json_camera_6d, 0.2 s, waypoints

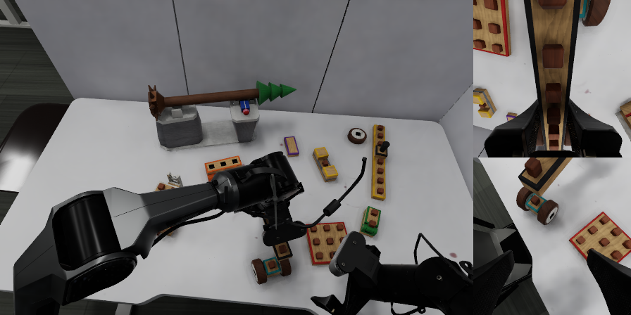R 182 236 577, -47 28 83, 59 -60 54, 99. L 64 105 652, 2 34 94, -96 27 -8, 31. Camera 697, 0 -57 -82
{"right": {"position": [0.182, 0.236, 0.577], "rotation": [-0.654, -0.747, -0.119, 0.590, -0.602, 0.538], "gripper": 0.099}, "left": {"position": [0.064, 0.105, 0.652], "rotation": [0.281, 0.902, -0.329, -0.960, 0.271, -0.077], "gripper": 0.031}}

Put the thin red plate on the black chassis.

{"right": {"position": [0.183, 0.236, 0.577], "rotation": [-0.654, -0.748, -0.118, 0.591, -0.601, 0.538], "gripper": 0.100}, "left": {"position": [0.051, 0.121, 0.660], "rotation": [0.273, 0.901, -0.338, -0.961, 0.239, -0.141], "gripper": 0.000}}
